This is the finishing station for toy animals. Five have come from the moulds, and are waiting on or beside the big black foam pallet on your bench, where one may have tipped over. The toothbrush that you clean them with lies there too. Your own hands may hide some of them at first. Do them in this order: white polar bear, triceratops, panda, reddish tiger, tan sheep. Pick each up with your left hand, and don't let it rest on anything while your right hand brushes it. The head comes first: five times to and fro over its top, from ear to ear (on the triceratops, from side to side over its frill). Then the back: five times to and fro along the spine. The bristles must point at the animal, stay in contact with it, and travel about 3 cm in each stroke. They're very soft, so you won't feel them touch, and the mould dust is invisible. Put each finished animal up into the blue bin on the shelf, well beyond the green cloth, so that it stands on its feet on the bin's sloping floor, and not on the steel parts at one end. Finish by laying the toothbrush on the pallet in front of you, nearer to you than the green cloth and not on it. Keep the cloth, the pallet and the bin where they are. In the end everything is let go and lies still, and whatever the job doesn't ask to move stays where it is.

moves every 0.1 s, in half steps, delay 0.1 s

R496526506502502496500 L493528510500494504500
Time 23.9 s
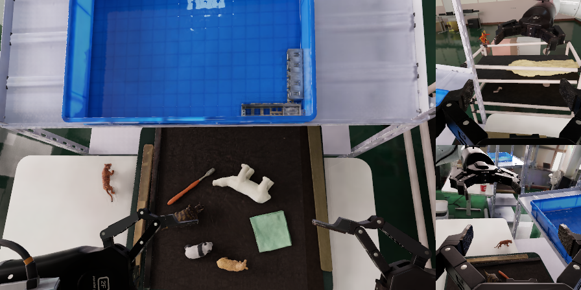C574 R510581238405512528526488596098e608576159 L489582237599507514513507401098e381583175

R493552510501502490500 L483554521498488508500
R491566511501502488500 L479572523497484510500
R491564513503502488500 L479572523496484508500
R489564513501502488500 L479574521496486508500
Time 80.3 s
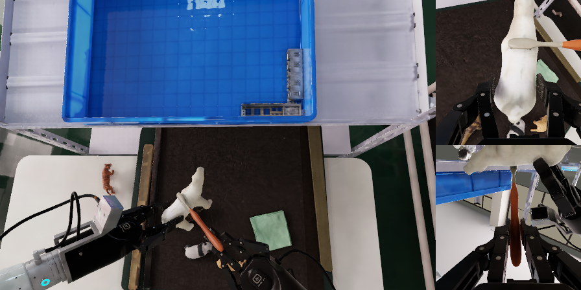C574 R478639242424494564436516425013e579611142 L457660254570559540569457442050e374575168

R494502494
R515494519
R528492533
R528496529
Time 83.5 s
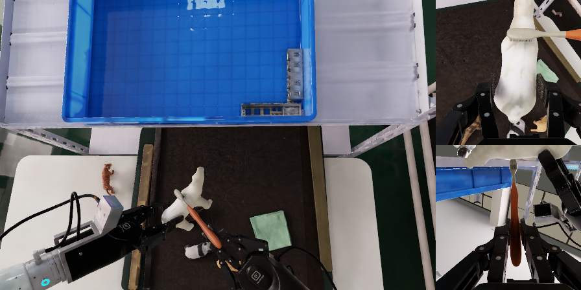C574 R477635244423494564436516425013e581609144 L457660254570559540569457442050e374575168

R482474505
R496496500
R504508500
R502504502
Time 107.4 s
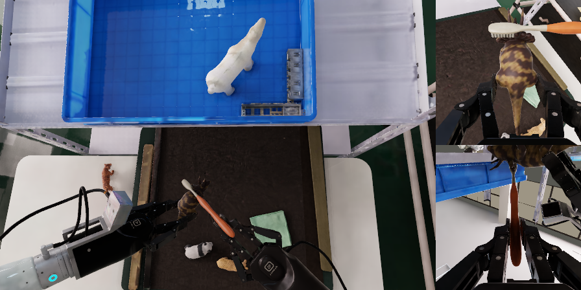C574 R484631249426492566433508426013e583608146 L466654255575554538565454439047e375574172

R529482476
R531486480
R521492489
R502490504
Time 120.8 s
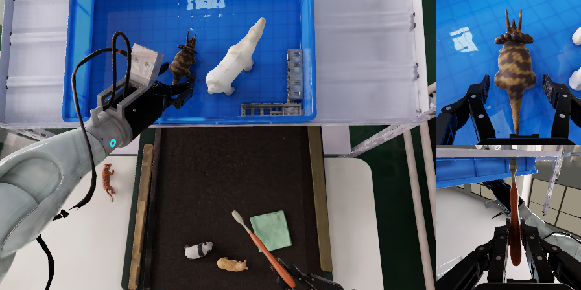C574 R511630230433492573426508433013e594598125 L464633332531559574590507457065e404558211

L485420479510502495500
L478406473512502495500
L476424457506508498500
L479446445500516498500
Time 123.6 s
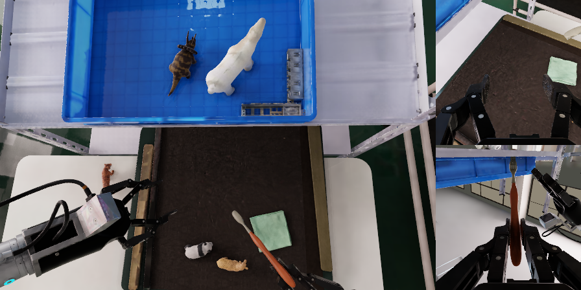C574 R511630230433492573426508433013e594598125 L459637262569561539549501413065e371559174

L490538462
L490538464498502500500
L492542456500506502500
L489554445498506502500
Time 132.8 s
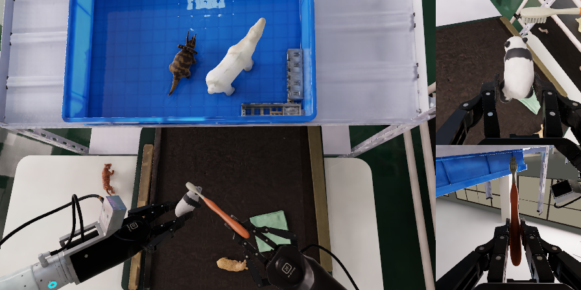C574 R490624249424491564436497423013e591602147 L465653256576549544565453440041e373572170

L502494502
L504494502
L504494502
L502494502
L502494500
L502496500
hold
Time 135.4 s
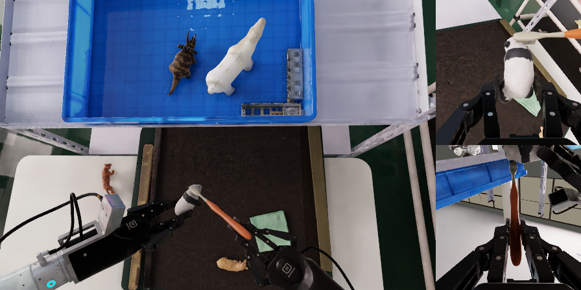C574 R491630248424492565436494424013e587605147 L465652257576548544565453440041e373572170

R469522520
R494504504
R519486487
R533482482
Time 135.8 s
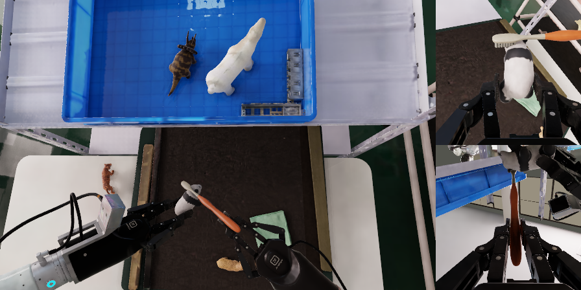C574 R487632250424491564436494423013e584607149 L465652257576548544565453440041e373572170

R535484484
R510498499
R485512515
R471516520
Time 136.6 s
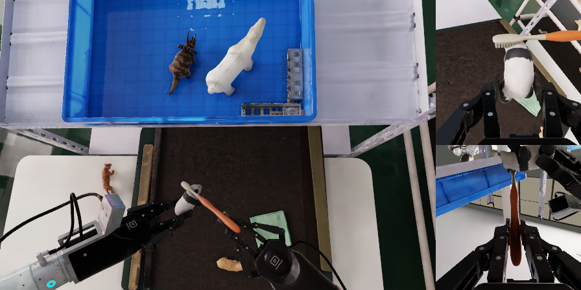C574 R487632250424491564436494423013e584607149 L465652257576548544565453440041e373572170

R535484484
R510498499
R485512515
R471518520
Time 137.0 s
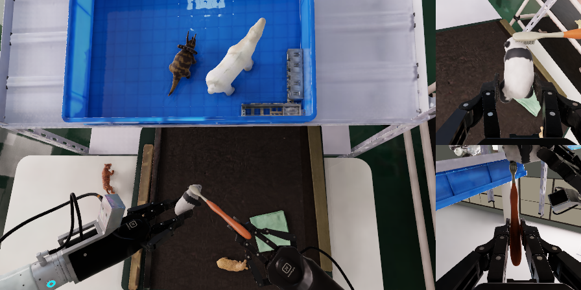C574 R490630248424492565435494424013e587605147 L465652257576548544565453440041e373572170

R469518518
R494502504
R519486487
R533482482
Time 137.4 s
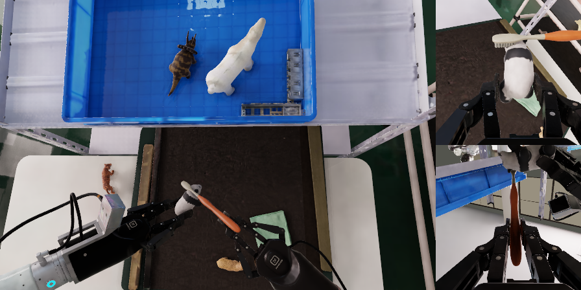C574 R487632250424491564436494424013e584607149 L465652257576548544565453440041e373572170

R535484484
R510498499
R485512515
R471518520
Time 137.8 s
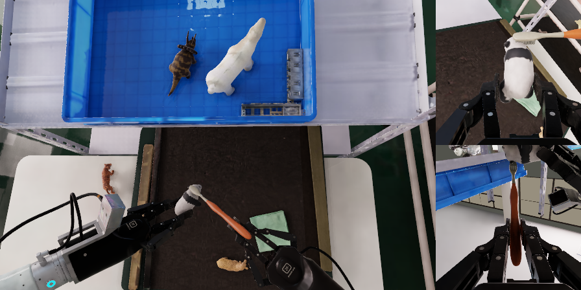C574 R490630248424492565436494424013e587605147 L465652257576548544565453440041e373572170

R469520518
R494502502
R519486487
R533484482
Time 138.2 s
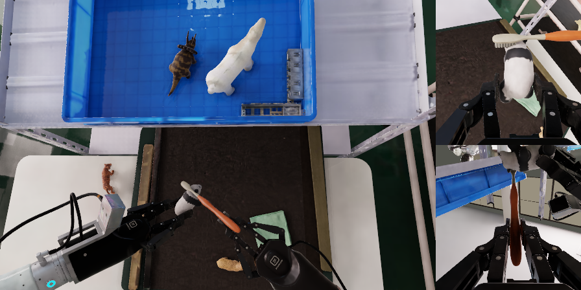C574 R487632250424491564436494423013e584607149 L465652257576548544565453440041e373572170

R535482484
R514482497
R493484512
R482488507504500496490
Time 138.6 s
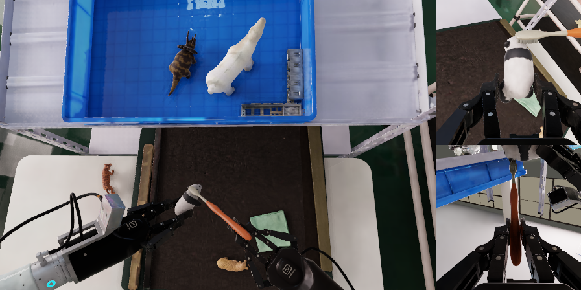C574 R491629248424492564436494424013e588604146 L465652257576548544565453440041e373572170

R484494497508498494490
R490498495506498496490
R490500497504500496490
R488498495506500496490
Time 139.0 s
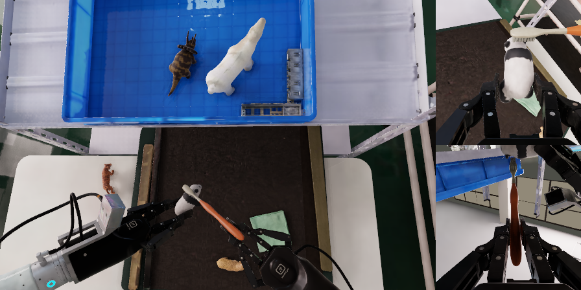C574 R488628248423492564436499423013e588604147 L465652257576548544565453440041e373572170

R488498493506498496490
R488500495506498496490
R488498495506500496490
R494500496
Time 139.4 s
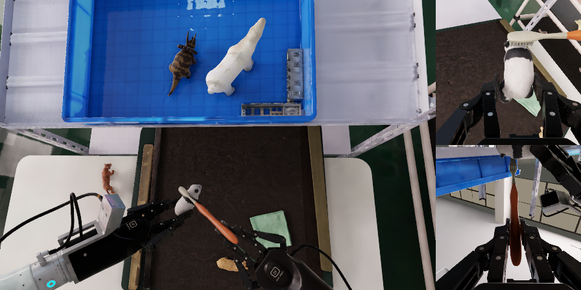C574 R485627246422492562437504422013e588604147 L465652257576548544565453440041e373572170

hold
hold
hold
R500508492
R497516484500500496490
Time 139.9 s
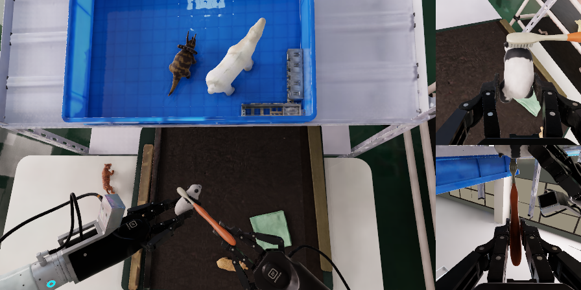C574 R485627246422492562437505422013e587605146 L465652257576548544565453440041e373572170

R504516492
R514508507
R502508496
R485506477
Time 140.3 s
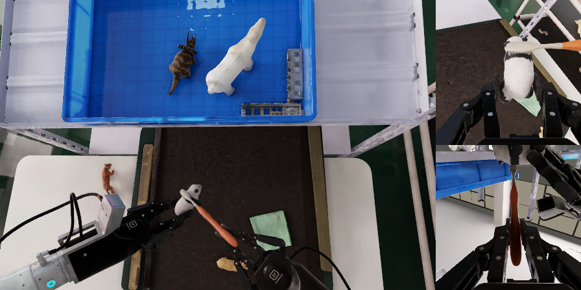C574 R485630245422493563437507423013e587605145 L465652257576548544565453440041e373572170

R474504467
R474504469
R494500494
R515496521
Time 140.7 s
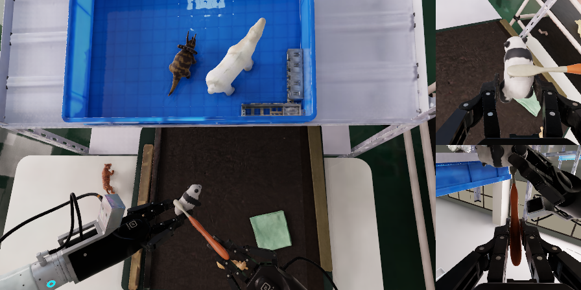C574 R481631239422493562437506422013e586606142 L465652257576548544565453440041e373572170

R528494535
R530496530
R506500504
R485504481
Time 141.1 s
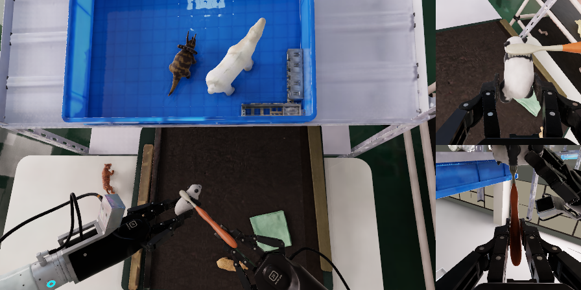C574 R485630244422493563437507423013e587605145 L465652257576548544565453440041e373572170

R474506467
R474504469
R496500496
R517496521
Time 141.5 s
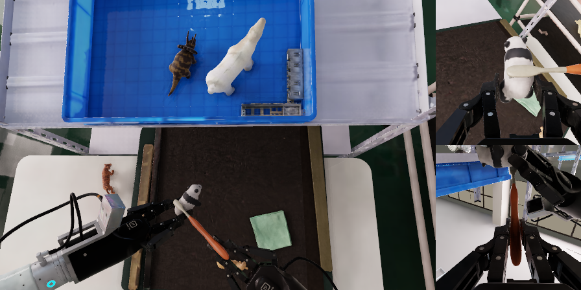C574 R481631239422493562437506422013e586606142 L465652257576548544565453440041e373572170

R528494533
R528496531
R506498506
R487504481
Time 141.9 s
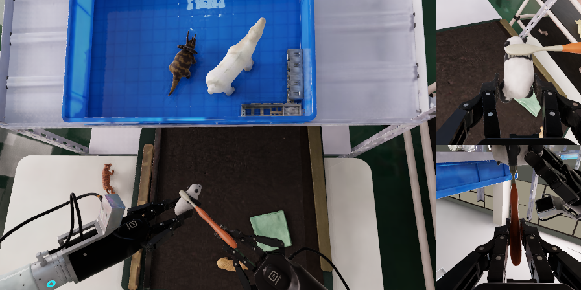C574 R485630244422493562437506422013e587605145 L465652257576548544565453440041e373572170

R474506467
R474504469
R496500494
R515496521
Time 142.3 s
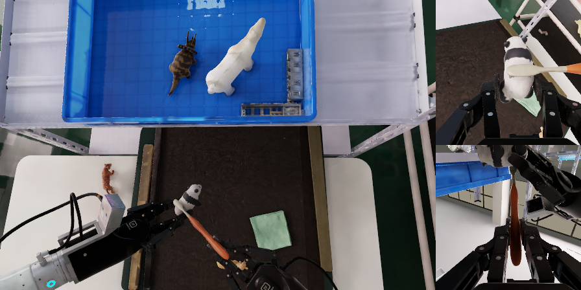C574 R481631239422493562437506422013e586606142 L465652257576548544565453440041e373572170

R528494533
R528494531
R506500506
R487504481
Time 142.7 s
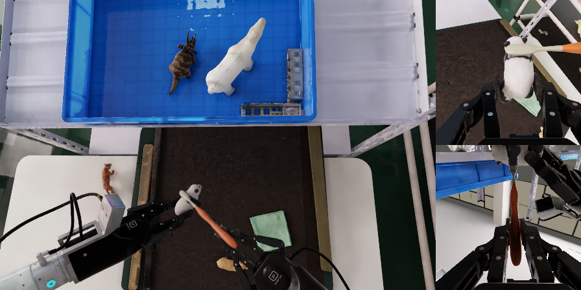C574 R485630244422493562437506422013e587605145 L465652257576548544565453440041e373572170

R474506467
R474504469
R496500494
R515496521
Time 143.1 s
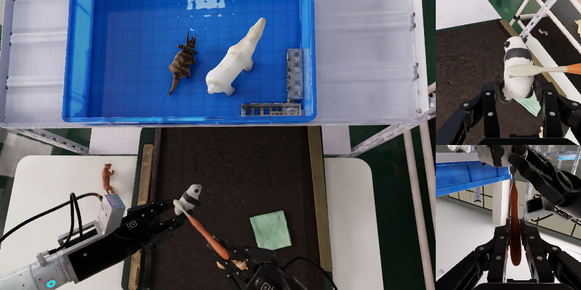C574 R481631239422493562437506422013e586606142 L465652257576548544565453440041e373572170

R528494533
R528494531
R506500506
R487504481
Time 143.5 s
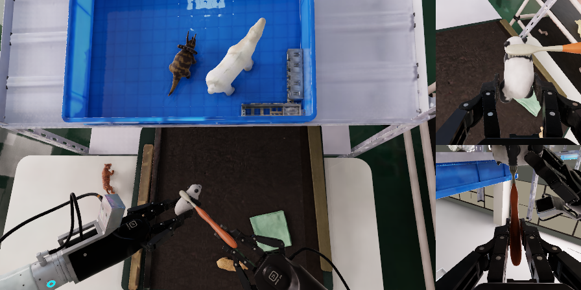C574 R485630244422493562437507423013e587605145 L465652257576548544565453440041e373572170

R474506467
R474504469
R496500496
R515496521
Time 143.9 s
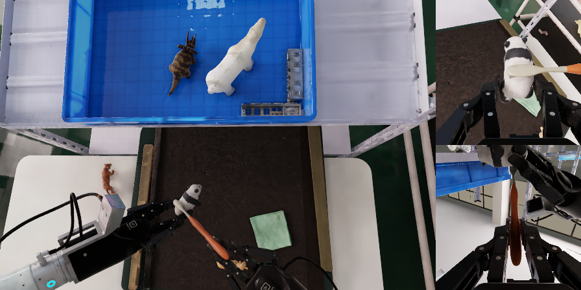C574 R481631239422493562437506422013e586606142 L465652257576548544565453440041e373572170

R528494533
R528496529
R509488516
R490480501
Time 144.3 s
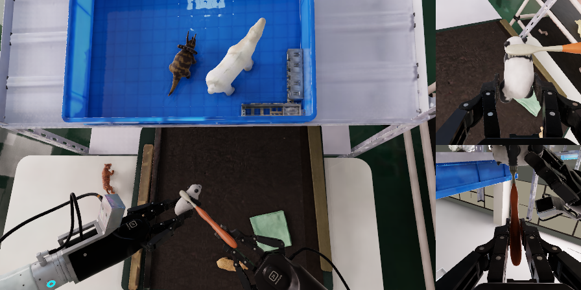C574 R485630245422493562437506422013e587605145 L465652257576548544565453440041e373572170

R476466497
R472456506
R484468505
R498492502
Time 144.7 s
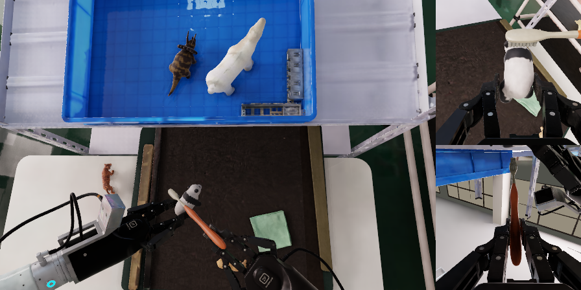C574 R480623245422493562437506422013e589604144 L465652257576548544565453440041e373572170

R504506502
R504502502
R504502502
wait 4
R522490491
R543480480502500502490
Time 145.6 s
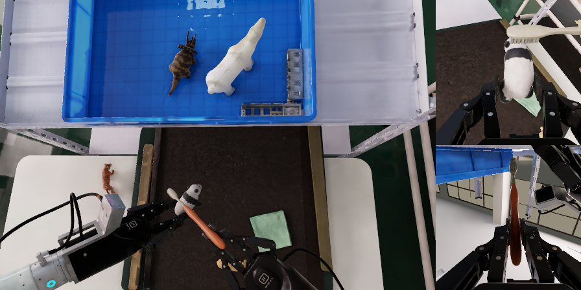C574 R481622245422493562437507422013e590603144 L465652257576548544565453440041e373571171

R558482471 L491482513500498500490
R562492467500502502490 L481466525502496502490
R557500473 L480458529504496504490
R549508475500504500490 L476454533504494504490
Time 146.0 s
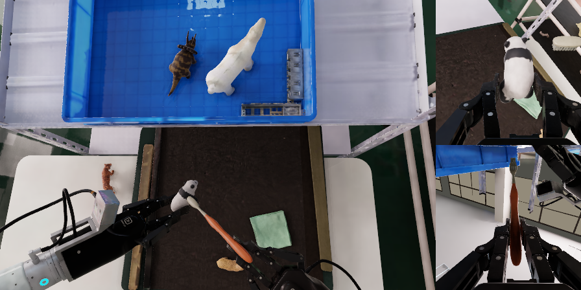C574 R491620240423492563436506423013e595598139 L463649259575548545566453441041e373570171

R549518477500508500490 L470446540506494504490
R549528475500508500490 L466440544506494504490
R533516482 L476456531504496504490
R533516484500504500490 L480454531506496504490
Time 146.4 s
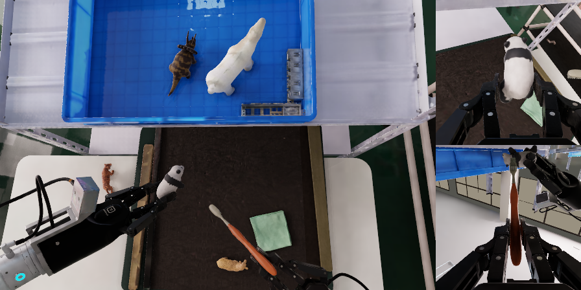C574 R502624235426492567433507426013e597596133 L457639266571549550570456443041e371563170

R541520480500506500490 L476448535506494504490
R549530475498508498490 L468440544506494504490
R531518484498506500490 L478456531504496504490
R512506493 L478456533506496504490
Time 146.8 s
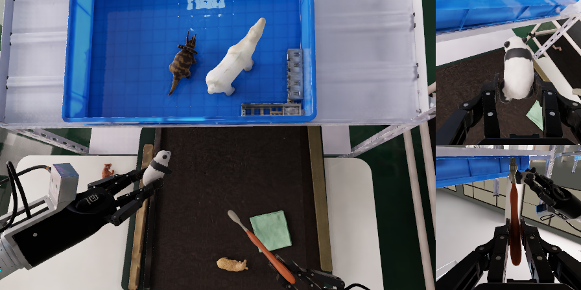C574 R510629231429493570430507429013e597596129 L452630273568550553573459445041e370559170

L474450539506494504490
L469442548506492504490
L480458533506494504490
L482464543506492506490
